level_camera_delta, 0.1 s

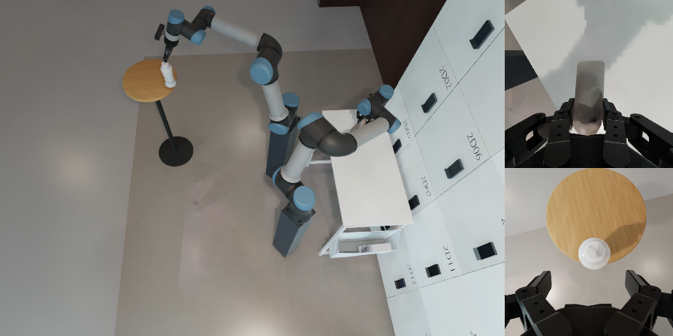R -446 1403 1417, -34 94 6, 19 0 98, 85. L 662 1616 1124, -11 99 2, 91 11 -39, 30. Camera 1824, 1 89 45, 100 -2 0

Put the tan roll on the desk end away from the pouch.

L499512607498484500470
